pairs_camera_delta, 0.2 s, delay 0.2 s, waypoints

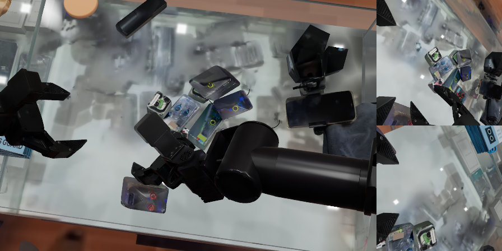R -83 61 1042, -43 -10 90, 68 -69 25, 77. L -219 -12 969, 62 -1 78, 38 88 -29, 103. Camera 1061, 0 -32 -95

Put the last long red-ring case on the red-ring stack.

R: position x=+64 y=-25 z=+14 rotation rx=+0.6 ry=-0.7 rz=-13.5 grip=-1 | L: position x=+0 y=+0 z=+0 rotation rx=+0.5 ry=+0.4 rz=-0.2
